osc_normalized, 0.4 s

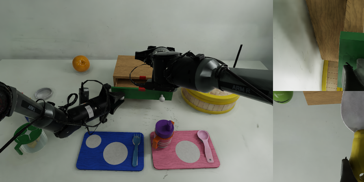R 509 -59 226, 92 -5 -38, 7 100 5, 26. L 463 68 79, 71 -66 -25, 18 -17 97, 20. Camera 12 19 520, 74 -1 -67, -1 -100 1

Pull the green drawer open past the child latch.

[0.005, 0.008, -0.003, 0.002, 0.001, -0.007, 0.72, -0.339, 0.024, 0.000, 0.001, -0.005, 0.005, 0.73]
